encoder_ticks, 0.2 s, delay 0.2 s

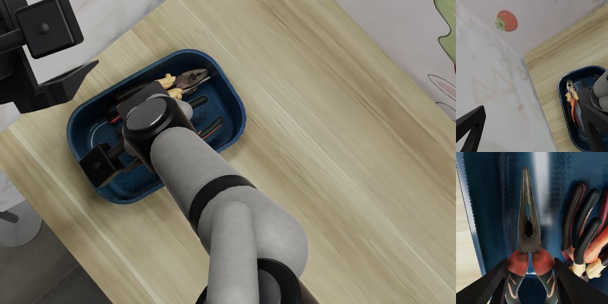R joints -93 -13 -108 -83 4 4 -46, 304 168 79, 8 0 -100, 11 99 1, 42. L joints -139 107 -118 -141 76 47 9, 279 255 371, 79 2 -61, -30 -85 -43, 89. Camera 218 -56 1017, 14 16 -98, 75 -66 0
988,1900,815,1105,2093,2092,1522,42,462,3269,704,441,2907,2584,2155,89

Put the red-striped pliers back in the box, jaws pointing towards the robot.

1060,1857,774,1164,2070,2106,1540,0,462,3269,704,441,2907,2584,2155,89
